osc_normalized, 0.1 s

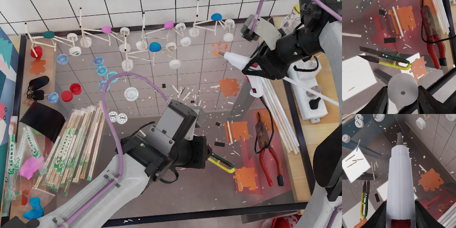R 420 -184 203, 14 56 -81, 80 -55 -25, 24. L 254 -61 121, 18 -59 -79, -29 -80 53, 28. Camera 56 28 853, 38 -3 -93, -8 -100 0

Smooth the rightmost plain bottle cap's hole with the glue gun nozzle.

[0.033, -0.014, -0.049, -0.053, 0.053, -0.085, 0.79, -0.048, 0.047, -0.047, 0.100, -0.013, -0.036, 0.50]
